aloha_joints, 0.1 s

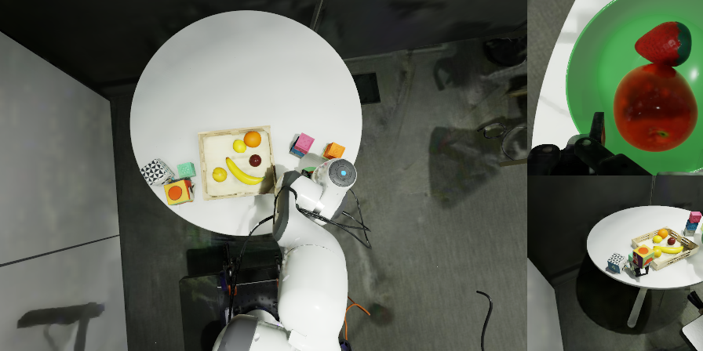R joints -16 31 -11 -121 9 152 -7, 508 -277 98, -1 -2 -100, 46 89 -2, 85. Camera 465 -69 1020, 10 -2 -100, -11 -99 1
[-0.287, 0.536, -0.197, -2.115, 0.161, 2.645, -0.115, 0.96]

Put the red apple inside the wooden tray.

[-0.304, 0.537, -0.178, -2.110, 0.187, 2.632, -0.130, 0.96]
